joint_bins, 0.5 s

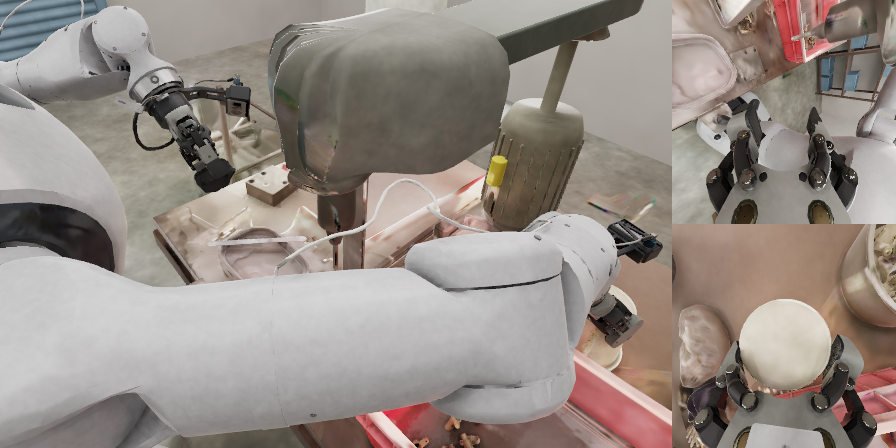R joints -163 49 134 -56 43 21 18, 651 -460 103, 61 -21 -77, -33 -94 -1, 112. L joints 36 -33 -50 -128 -33 36 -59, 305 45 294, 3 -78 -63, -28 -61 74, 62. Camera 13 -484 687, 55 53 -64, 69 -72 0

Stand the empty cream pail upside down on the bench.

128 127 128 125 129 129 124 255 128 128 128 128 128 128 128 131
